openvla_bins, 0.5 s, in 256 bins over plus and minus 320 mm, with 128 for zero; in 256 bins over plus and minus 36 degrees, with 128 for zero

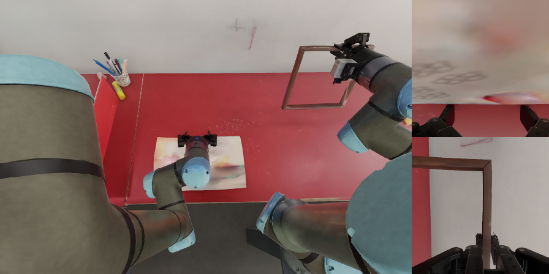R 405 -269 611, -2 -66 75, 0 -75 -66, 14. L -34 -15 811, -3 -37 93, -100 2 -3, 87. Camera 746, 1 -40 -92

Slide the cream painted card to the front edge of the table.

128 128 128 128 128 128 1 129 138 124 128 129 128 253
